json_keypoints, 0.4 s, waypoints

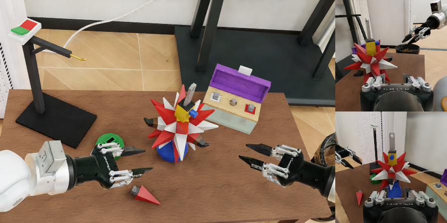R 385 -150 456, 62 70 -35, 75 -66 0, 36. L 381 86 440, 29 -90 -33, -96 -29 -6, 43. Camera 3 199 1130, 58 -21 -79, -13 -98 16
{"right": {"points": [310.4, -234.4, 497.2, 363.5, -131.2, 455.6, 405.8, -168.4, 455.7]}, "left": {"points": [346.5, 193.2, 479.7, 351.2, 76.4, 438.0, 411.6, 94.7, 441.7]}}

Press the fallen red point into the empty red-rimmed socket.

{"right": {"points": [310.4, -234.5, 497.1, 363.6, -131.4, 455.6, 405.7, -168.3, 455.7]}, "left": {"points": [336.6, 175.0, 515.1, 376.3, 62.0, 484.8, 425.1, 93.9, 486.1]}}
